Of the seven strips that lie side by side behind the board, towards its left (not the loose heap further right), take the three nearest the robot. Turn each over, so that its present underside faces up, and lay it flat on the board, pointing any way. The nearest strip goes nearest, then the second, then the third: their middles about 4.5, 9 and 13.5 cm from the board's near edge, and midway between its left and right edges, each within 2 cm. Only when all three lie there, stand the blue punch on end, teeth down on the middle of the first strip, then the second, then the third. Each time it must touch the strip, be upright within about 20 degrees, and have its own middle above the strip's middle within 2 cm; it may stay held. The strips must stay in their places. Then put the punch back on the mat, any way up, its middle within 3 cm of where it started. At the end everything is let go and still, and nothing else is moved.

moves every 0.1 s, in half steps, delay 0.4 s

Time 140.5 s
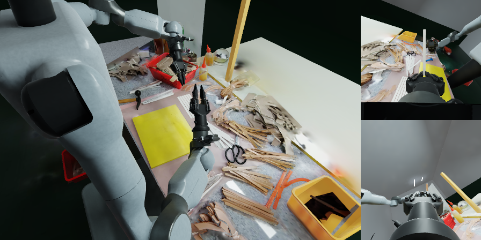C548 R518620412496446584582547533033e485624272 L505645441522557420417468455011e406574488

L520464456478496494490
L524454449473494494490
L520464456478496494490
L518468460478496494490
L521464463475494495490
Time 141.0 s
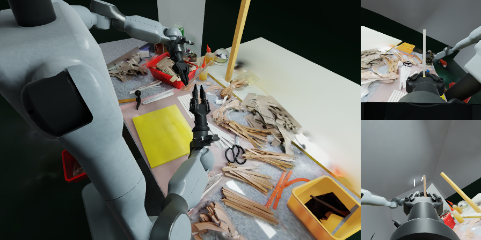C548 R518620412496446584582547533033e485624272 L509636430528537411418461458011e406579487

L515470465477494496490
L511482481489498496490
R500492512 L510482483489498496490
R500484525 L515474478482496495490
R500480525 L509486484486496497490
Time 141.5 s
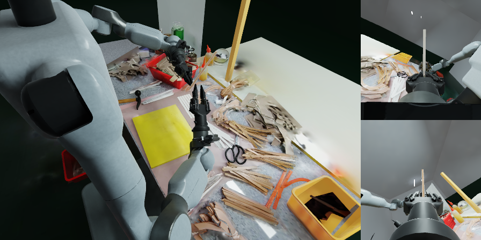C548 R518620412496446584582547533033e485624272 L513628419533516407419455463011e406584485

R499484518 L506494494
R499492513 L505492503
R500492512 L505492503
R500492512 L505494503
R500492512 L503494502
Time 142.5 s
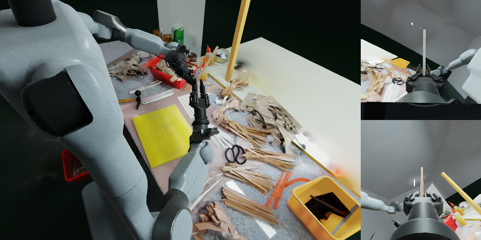C548 R518616417496446584582547533033e486625275 L515624415536504407418453467011e407588484

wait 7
L499500497500500500514
L499500497500500500510
L499500497500500500508
hold
hold
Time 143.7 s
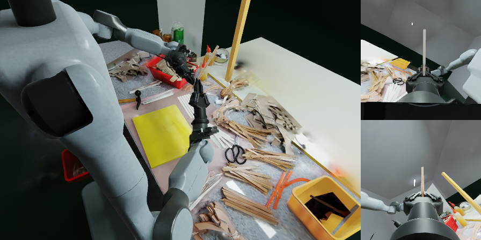C548 R518616418496446584582547534011e486625275 L516624415536504407418453466011e407588484

hold
R498510487491498495490 L495502518
R498520476485496489490 L488500533
R486538464478494483490 L482502556511502501500
R469550462472492480490 L479504569520504502500
R475536472480494486490 L489498551513500501500
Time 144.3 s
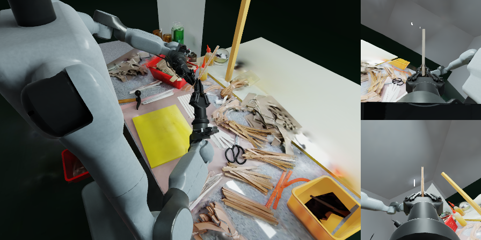C548 R518616418496447585582547533011e487624274 L515624415536504407418453467020e406588484

R470538476480494486490 L488512549517502503500
R457548478475492483490 L480526555528506504500
R467536481482492487490 L490514550521502503500
R465534480482492487490 L489520547521504503500
R456544477476492482490 L484540548528508504500
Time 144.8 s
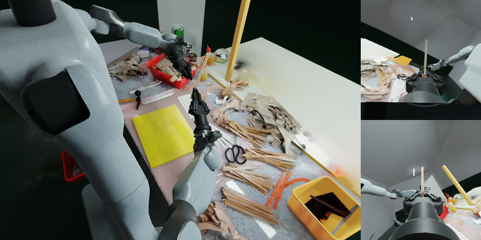C548 R514624411485464592586541530011e490615264 L511625426533513407418456464020e404583486

R467534481482494487490 L494524543521504503500
R465534480482494487490 L494528538521504503500
R456546480476492482490 L488544546528506504500
R462534481482494487490 L493530537520504502500
R464532482482494487490 L494530535520504502500
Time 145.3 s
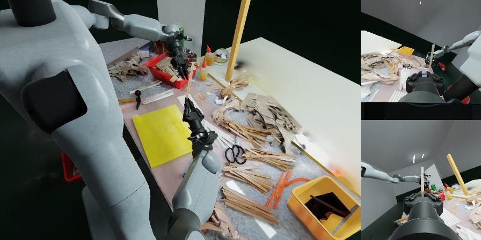C548 R505634407476484596590534528011e493607257 L507632438528534410417462459020e404578488

R454546481475492483490 L491546543528506504500
R463530484482492487490 L495530534521504503500
R461530483484492488490 L496530532521504503500
R456544480478492483490 L491546543528506504500
R465530485484494488490 L496534532520504502500
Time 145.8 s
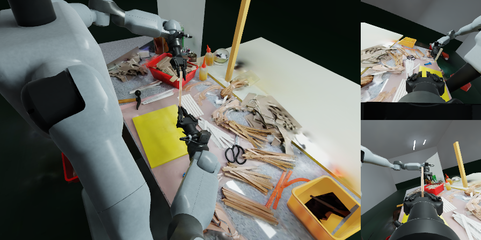C548 R496644403470505595592527527011e495599252 L504642448523553418416468456020e406575488

R463530484482494487490 L496534532520504502500e512478502
R456546480476492482490 L492548542528506504500e515476502
R462528485485492487490 L494534531521506503500
R464528486484494488490 L495536529521504503500
R459542484476492482490 L492550539528506504500
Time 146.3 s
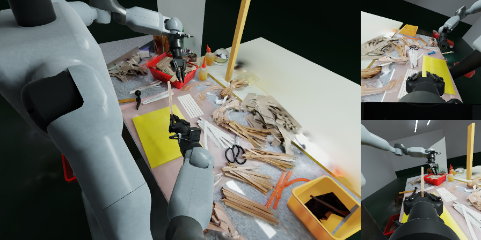C548 R488654399467525591594521528011e496593249 L502651456518568429415474454020e408572489

R463524488485492487490 L493534524519506504500
R465524492486494488490 L496536523521506503500
R463546484478492483490 L495552536530506503500
R463528493485492489490 L495538520520504502500
R465524496486494488490 L495540518519504504500
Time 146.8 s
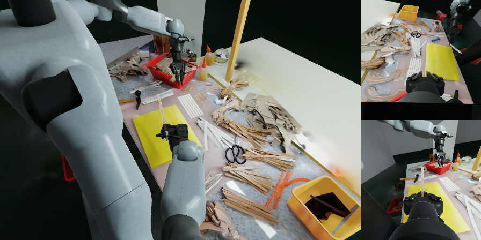C548 R479664394466546582594513531011e497591248 L500663465512583445413482454020e411569489

R463544488478492483490 L493556528528506504500
R464526495485492489490 L494542515520506505500
R469526501488494489490 L494544506519506504500
R475542495481494485490 L499552511524506502500
R468532500485494489490e512530532 L496548500519506504500
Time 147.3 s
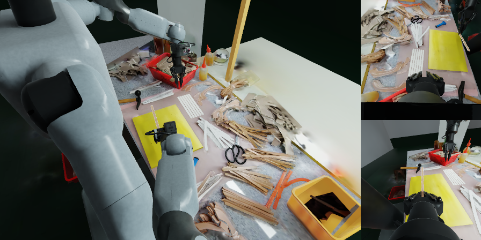C548 R472675390470565570594507534011e497594250 L499674473508593463412489454020e413569488

R477524508491494492490e515522529 L497540498519504504500
R485526503492494493490 L498534503519504504500
R489522503494496494490 L498530496514506503500
R490520501494498494490 L500524500512504502500
R492514502496498495490 L500520500511502501500
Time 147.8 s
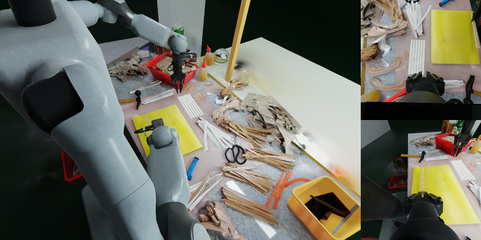C548 R466685387474578558592502538011e498601256 L498686476504598481410495457020e418570487

R492512502e512502511 L499516497509502500500
R496510502e514496508 L498512499508502502500
R497510501 L498510499506502501500
R499510502 L501510498506502501500e505510496
R497510501 L499512502508500502500
